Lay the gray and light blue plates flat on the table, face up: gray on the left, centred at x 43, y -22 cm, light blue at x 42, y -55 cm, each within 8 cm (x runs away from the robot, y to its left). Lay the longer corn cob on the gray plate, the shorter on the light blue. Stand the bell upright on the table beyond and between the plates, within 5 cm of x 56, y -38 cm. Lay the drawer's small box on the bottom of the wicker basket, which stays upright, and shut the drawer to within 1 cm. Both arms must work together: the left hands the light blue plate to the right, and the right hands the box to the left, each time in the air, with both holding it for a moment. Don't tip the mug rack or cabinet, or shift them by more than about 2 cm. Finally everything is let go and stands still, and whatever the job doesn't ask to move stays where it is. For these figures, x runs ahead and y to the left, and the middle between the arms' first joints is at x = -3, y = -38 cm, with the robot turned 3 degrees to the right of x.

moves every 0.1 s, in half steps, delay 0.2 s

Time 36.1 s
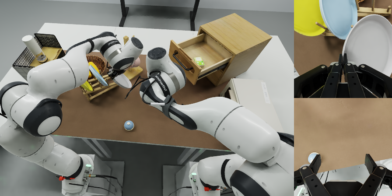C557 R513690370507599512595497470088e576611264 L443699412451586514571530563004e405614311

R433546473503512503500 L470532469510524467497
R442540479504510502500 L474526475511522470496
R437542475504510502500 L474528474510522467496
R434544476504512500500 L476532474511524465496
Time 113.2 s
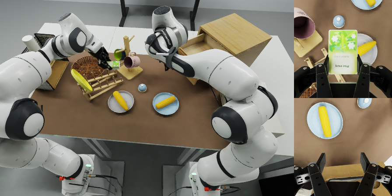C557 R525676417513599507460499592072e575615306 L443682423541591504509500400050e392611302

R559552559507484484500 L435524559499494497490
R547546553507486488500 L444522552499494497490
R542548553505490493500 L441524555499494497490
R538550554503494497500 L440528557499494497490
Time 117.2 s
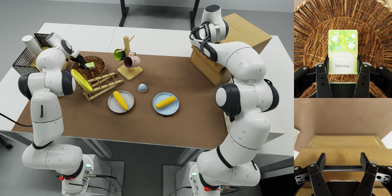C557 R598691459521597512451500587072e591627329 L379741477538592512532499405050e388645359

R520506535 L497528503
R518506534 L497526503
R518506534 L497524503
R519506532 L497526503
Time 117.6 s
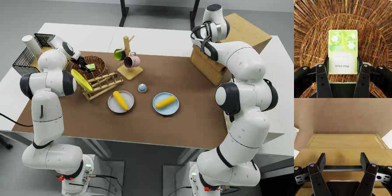C557 R600691460521597512451500587072e591628331 L379745477538592512532499405050e388647360

R517508531 L497520501
R514508528 L497514501
R512508527 L496510500
R510508526 L496506500
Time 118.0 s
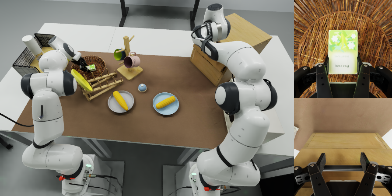C557 R601691461521597512451499587072e592629332 L379748478538592512532499405050e388648361

R508508526 L496506500
R508508526 L496506500
R507506525 L498506499
R502502521 L501504498
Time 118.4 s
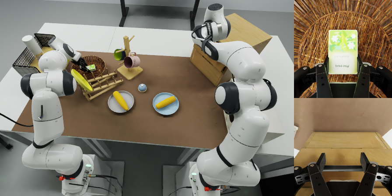C557 R602691461521597512450500587072e592630332 L379748478539591513532500405050e388648361

R499494517
R498488510
R498486504
R498488499
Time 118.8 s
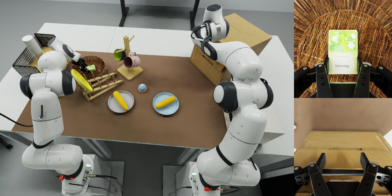C557 R602694464522597511450501587072e592632335 L379749478540591514533500405050e387649361

R499490497
R502494496
R502496496
R502498495
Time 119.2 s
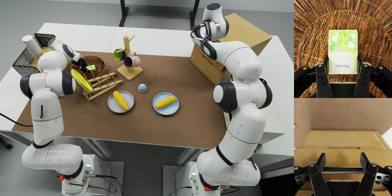C557 R602692465522597512450501587072e592633336 L379749478540591514533500405050e387649361

R502498495
R502498495
R502498495
R502498495
R502498496
R502498496
R502498496
R502500496
R502500496
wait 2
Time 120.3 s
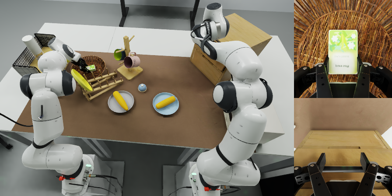C557 R602692464522597512451500587072e592632335 L379749478540591514533500405050e387649361

R502504501
R502504501 L499500497499498502523
R501504503 L499500497499498502523
R485500494 L498500499499498502523
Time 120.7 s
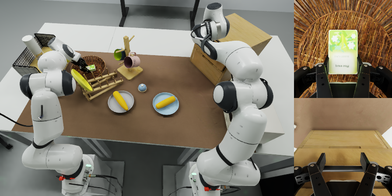C557 R602691464522597512451500587072e592632335 L379749478540591514533500405050e387648361

R470494485 L498500499500500500517
R458476477500500500515 L495478498
R443458471502500501515 L490456498
R438440466502500501515 L490422493498500499515
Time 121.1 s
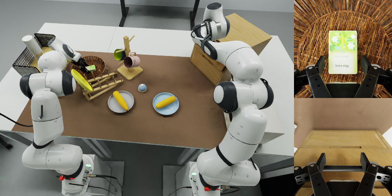C557 R602691463522597512451501587072e591631334 L379748478540591514533500405073e387648360

R437428464 L492396488496500498515
R443420462 L500378480496500500515
R448414464494502504500 L506372476
R452410470496502505500 L512372473495500502500
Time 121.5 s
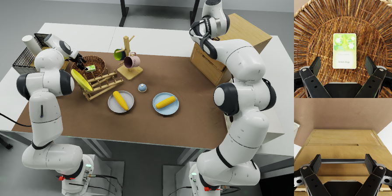C557 R597681460524596515450499586087e589628330 L378738478540590516533502406087e387644358

R453408477495502507500 L515376471493500501500
R458440486495502507500 L510418476492502503500
R463470495495500507500 L504458482492502503500
R469496502495498507500 L498492490494500504500
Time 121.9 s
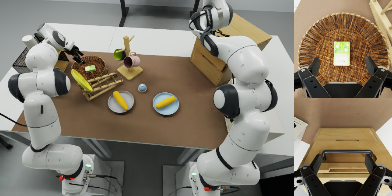C557 R594667455525596515451500587087e587625327 L380718476541590517533502406088e387637352

R472508505495498507500 L496510494494500504500
R472510505495498507500 L495514496494500504500
R472510505495498507500 L495510498494500504500
R475508507495498507500 L494508499
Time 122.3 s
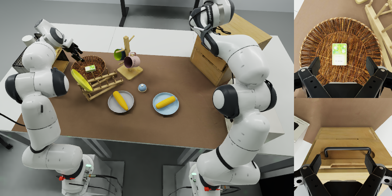C557 R593663454525596514451500587087e587625327 L381714474541590516533501406088e387634350

R482502507 L496504500
R490496509 L498502504
R496494505 L499500506
R499494502 L499500508
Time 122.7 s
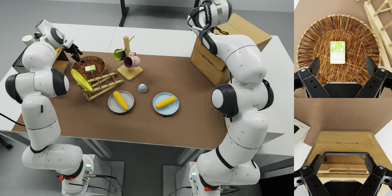C557 R590665454523597512450501587087e587627329 L380715473540591514533500406088e387635350

R500496500 L498500505
L498500504
hold
hold
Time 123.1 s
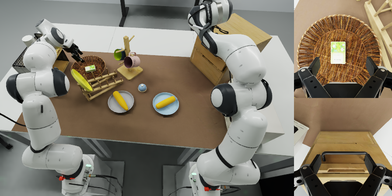C557 R590664455522597512451500587087e587628331 L380715474540591514533500406088e387635351

hold
hold
hold
hold
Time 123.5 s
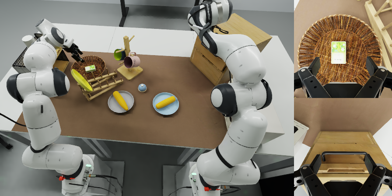C557 R590664455522597512450500587087e587628331 L380715474540591514533500406088e387636351

hold
hold
hold
hold
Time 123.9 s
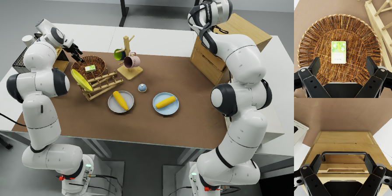C557 R590664455522597512450500587087e587628331 L380715474540591514533500406088e387636351

hold
hold
hold
hold
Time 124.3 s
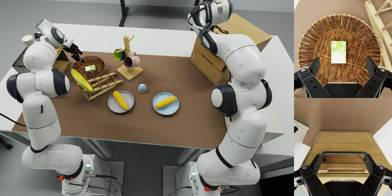C557 R590664455522597512450500587087e587628331 L380715474540591514533500406088e387636351

hold
hold
hold
hold
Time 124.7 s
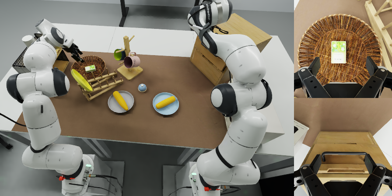C557 R590664455522597512450500587087e587628331 L380715474540591514533500406088e387636351

done
